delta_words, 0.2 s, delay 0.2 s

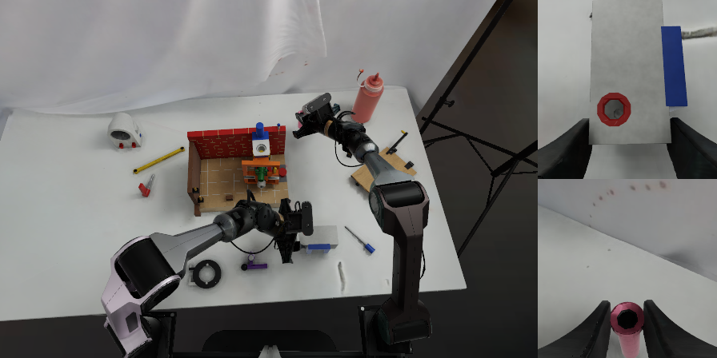R 98 833 611, -53 49 69, 80 -1 61, 23. L 76 860 234, 51 86 2, 1 2 -100, 52. Camera 940, -1 91 42, 100 1 0

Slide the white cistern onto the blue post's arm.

R left 1 up 1 near 2 ccw 1 close 23 L close 41
